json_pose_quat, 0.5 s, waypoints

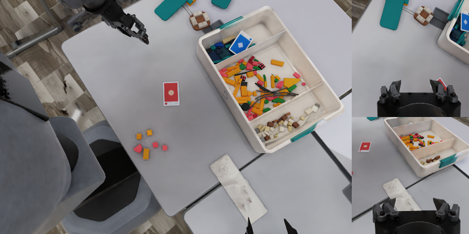R 317 -361 153, 43 52 -74, 82 -57 7, 81. L 314 209 151, 30 -10 -95, 40 -89 22, 64. Camera 200 -158 722, 13 20 -97, 84 -55 0
{"right": {"position": [0.317, -0.361, 0.153], "rotation": [0.137, -0.820, -0.443, -0.335], "gripper": 0.081}, "left": {"position": [0.314, 0.209, 0.151], "rotation": [0.084, 0.962, 0.222, 0.136], "gripper": 0.064}}

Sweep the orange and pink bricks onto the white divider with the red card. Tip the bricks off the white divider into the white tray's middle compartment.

{"right": {"position": [0.328, -0.385, 0.088], "rotation": [0.168, -0.736, -0.612, -0.235], "gripper": 0.080}, "left": {"position": [0.329, 0.123, 0.088], "rotation": [0.101, 0.904, 0.407, -0.078]}}
